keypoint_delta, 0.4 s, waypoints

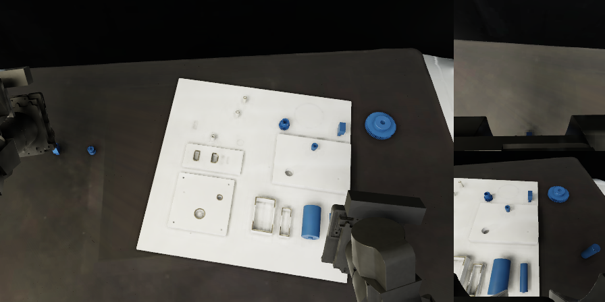R 209 646 147, 12 63 76, 99 -3 -12, 52. L -340 662 338, -12 69 71, 99 0 17, 29. Camera 735, 1 91 42, 100 -1 0

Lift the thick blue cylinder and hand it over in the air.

R443519471502468523510472516 L500498499505501501496501499
